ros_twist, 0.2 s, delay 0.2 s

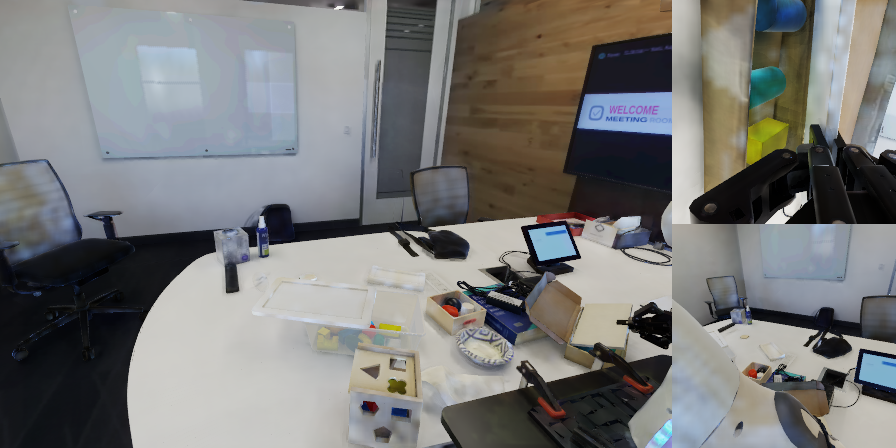R 337 -412 92, 79 40 -46, 35 32 88, 6. Camera -164 604 670, 90 -28 -35, -29 -96 2

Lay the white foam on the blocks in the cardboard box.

twist: {linear: {x: -0.016, y: 0.038, z: -0.003}, angular: {x: -0.05, y: -0.01, z: -0.01}}
gripper: {position: 0.000}
